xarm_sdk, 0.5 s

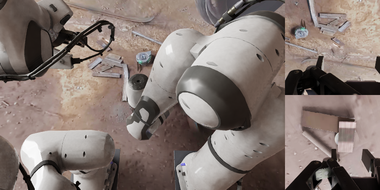R 222 34 67, 0 1 -100, -90 44 0, 50. L 343 269 443, 47 -1 -88, 3 100 0, 89. Camera -114 -2 969, 45 3 -89, 3 -100 -2
right.set_servo_cartesian([221.8, 33.8, 67.2, 179.9, 0.3, -116.2])
right.set_gripper_position(475)
left.set_servo_cartesian([343.3, 269.0, 443.2, 179.9, 28.0, 178.1])
left.set_gripper_position(850)

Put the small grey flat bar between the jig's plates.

right.set_servo_cartesian([216.7, 27.1, 28.4, 179.8, 0.1, -116.3])
right.set_gripper_position(477)
